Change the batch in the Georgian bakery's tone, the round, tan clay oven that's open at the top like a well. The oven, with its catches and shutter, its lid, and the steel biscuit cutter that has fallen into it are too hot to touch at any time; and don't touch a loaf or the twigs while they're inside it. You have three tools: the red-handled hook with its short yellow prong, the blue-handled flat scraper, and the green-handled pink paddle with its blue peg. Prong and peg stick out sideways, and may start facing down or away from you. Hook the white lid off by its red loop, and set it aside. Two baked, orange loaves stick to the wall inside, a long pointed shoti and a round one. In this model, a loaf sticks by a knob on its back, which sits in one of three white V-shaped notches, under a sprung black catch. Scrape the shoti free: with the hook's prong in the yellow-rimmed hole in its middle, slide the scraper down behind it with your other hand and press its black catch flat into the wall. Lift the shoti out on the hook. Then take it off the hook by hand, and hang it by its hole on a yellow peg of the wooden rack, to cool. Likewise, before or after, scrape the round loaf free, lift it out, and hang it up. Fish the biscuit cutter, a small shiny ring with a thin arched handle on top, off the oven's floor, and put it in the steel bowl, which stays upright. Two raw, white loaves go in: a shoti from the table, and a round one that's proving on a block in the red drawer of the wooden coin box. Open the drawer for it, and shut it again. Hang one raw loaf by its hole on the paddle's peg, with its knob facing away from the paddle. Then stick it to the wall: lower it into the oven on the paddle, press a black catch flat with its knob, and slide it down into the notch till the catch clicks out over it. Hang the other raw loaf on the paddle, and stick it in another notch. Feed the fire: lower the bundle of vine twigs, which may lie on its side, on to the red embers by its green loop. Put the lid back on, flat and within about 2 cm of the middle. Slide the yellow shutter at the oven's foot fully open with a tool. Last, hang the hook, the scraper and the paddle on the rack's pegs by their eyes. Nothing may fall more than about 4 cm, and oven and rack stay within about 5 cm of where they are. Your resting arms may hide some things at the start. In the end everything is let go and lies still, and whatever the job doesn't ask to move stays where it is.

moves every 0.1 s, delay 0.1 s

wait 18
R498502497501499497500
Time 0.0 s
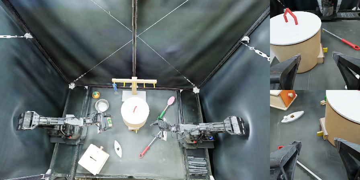C565 R533767295414551507512506599061 L470761310596527508507504400062

R496503495503497495500
R494505491505495491500
R492505489507493488500
R491507487508492485500
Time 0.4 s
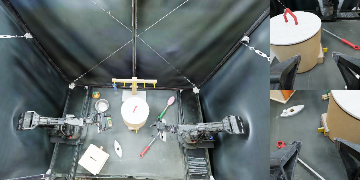C565 R533770293420560506507500600061 L470761310596527508507504400062

R491508487508492484500
R491508485507492483494
R492509485506492483494
R492508485506492483495
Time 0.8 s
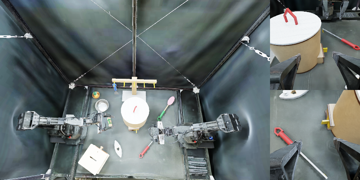C565 R531775288435576504495490599056 L470761310596527508507504400062

R492508485507492483500
R492508485507491484500
R491507485507491485500
R492506487507492486495
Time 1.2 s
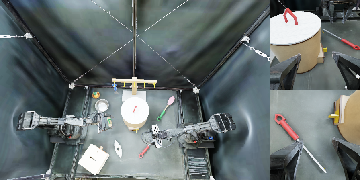C565 R529780283453588505481485597054 L470761310596527508507504400062

R493504489506493487495
R494502490505494490500
R495499495503497495500
R495498495502497496500
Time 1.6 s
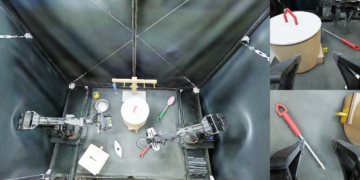C565 R529784279466594507472483594050 L470761310596527508507504400062

R495498495503497495500
R495499494503497494500
R495499493503496494500
R495499495502496495500
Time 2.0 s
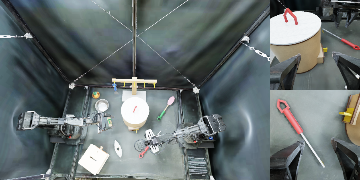C565 R528785278474596509467482593050 L470761310596527508507504400062

R495497496501498498500
R496495498
R496493499
R496493499
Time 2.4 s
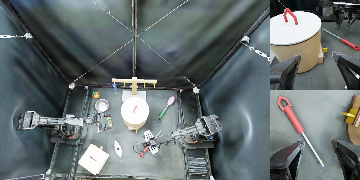C565 R528786277477597510464482592050 L470761310596527508507504400062

R496493500
R496494499
R496494500
R496494500
R496494500
R496494500
R496493500
R497495500
R498496500
R498496500
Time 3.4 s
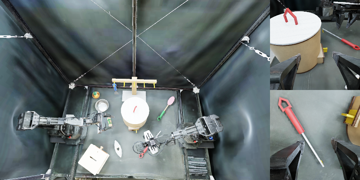C565 R527785277476597510464482592050 L470761310596527508507504400062

R499496500
R498496500
R499497500
R499497500
R499497500
R499497500
R500497500
R500497500
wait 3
R500503500502499497500
R501508499503498494500
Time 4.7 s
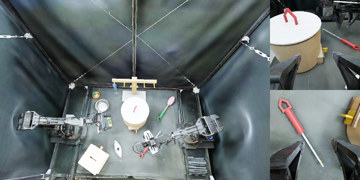C565 R527784277476597510464482592050 L470761310596527508507504400062

R501512496505496490500
R500514493505494488500
R499514489506492485494
R499515488507491483494
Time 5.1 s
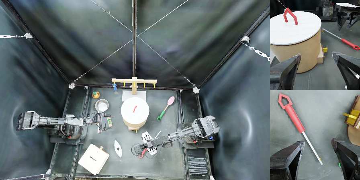C565 R527788275488598514457482588048 L470761310596527508507504400062

R500516486508490481495
R499516485508490481500
R499516485508490481500
R499516485508490482500
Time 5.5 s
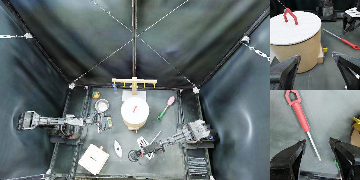C565 R526792270507597522444486581043 L470761310596527508507504400062

R500515486508490482500
R501514487507491483500
R502510491505494487500
R502508494505495490500
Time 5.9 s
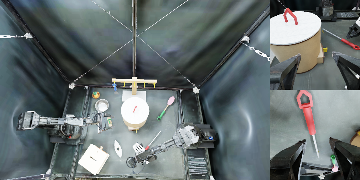C565 R525797265523592530434492574043 L470761310596527508507504400062

R501507495504495491500
R501507495504495491500
R502506495504495492500
R502506495504495492500
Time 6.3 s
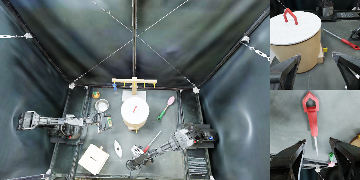C565 R525799264530589535430495571043 L470761310596527508507504400062

R502506494504495492500
R502504497503497494500
R502502499501498496500
R502501501
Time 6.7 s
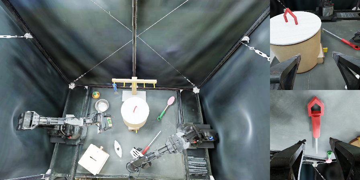C565 R525800262534586539427498568043 L470761310596527508507504400062

R502501502
R502501502
R502501501
R502501501
R502501501
R502501501
R502500501
R502500501
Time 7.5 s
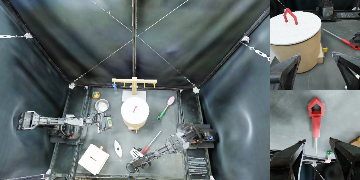C565 R525800262534586539426499567043 L470761310596527508507504400062

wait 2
R502501501
hold
R502501501
hold
R506507503501500498500
R510513505502501497500
R509516507
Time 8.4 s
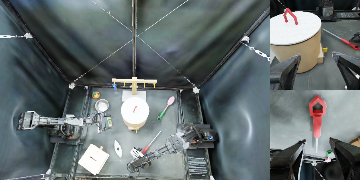C565 R527802263536584540426500567043 L470761310596527508507504400062

R507517510
R504511509500501502500
R502505508499502503500
R502504507499502503500
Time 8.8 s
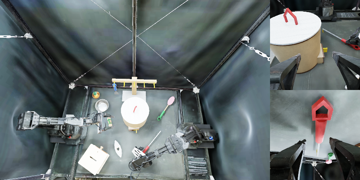C565 R530807265537584540426500567043 L470761310596527508507504400062

R502504507
R501503506
R501503505
R501502504
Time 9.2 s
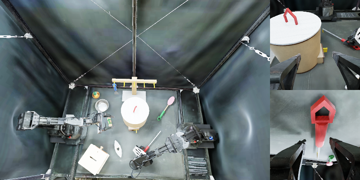C565 R531810267536584540426500567043 L470761310596527508507504400062

R501503505
R499500503
R499498503
R498496502
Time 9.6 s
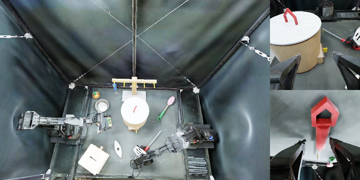C565 R532811267536584540426500567043 L470761310596527508507504400062

R497498500500500501500
R495500499
R495500499
R496500500
R496499500
R496499500
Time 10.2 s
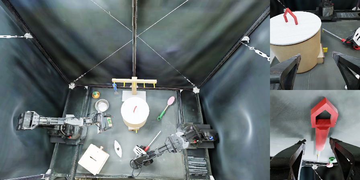C565 R531811267536585540426500567043 L470761310596527508507504400062

R497500500
R497500500
R497500500
R497500499
R497500500
R497499500
R497499500
R497500500
R497500499
R497499500
R495499500
R493498499500500502500
R495498500
R496498500
R499499500
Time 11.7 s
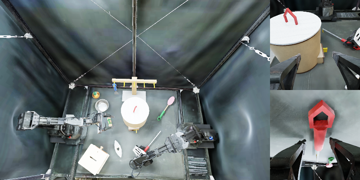C565 R530811267535585540426499567043 L470761310596527508507504400062

R500500500
hold
hold
hold
hold
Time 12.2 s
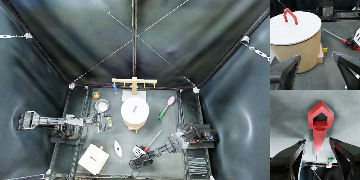C565 R530811267535585540426499567043 L470761310596527508507504400062

hold
hold
R500499501500500500460
R500499500500500500460
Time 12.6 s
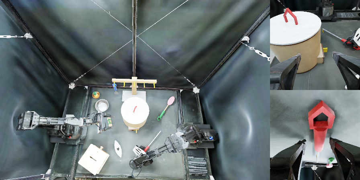C565 R530812267535585540426499567029 L470761310596527508507504400062

R500498500500500500471
R500498500500500500484
R500498500500500500484
R499499500500500500484
R497486499499500501490
R496473498499500502490
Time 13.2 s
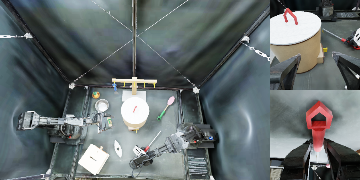C565 R531811267535585540426499567017 L470761310596527508507504400062

R495462498498500503490
R495457498498499502490
R496462498
R497468499
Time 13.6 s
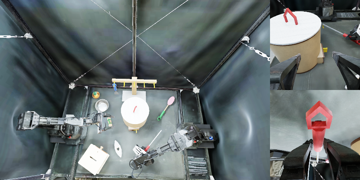C565 R530799267534585540426499567017 L470761310596527508507504400062

R497480499
R497488498
R497497499
R498501499500500500490
